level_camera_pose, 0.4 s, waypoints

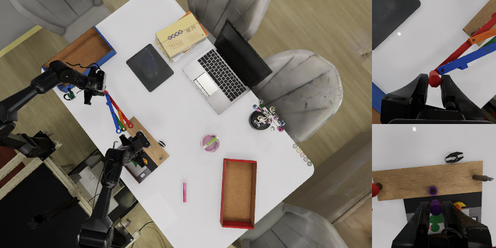R -212 985 -25, 14 98 11, 61 0 -79, 18. L -372 951 231, 29 95 -7, -13 -4 -99, 18. Camera 1063, 0 100 9, 100 0 0
R447746244514598511561500421018 L407738308529595493487496401018

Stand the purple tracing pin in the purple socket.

R448750245516598513561501421000 L407736306529595490486494401000
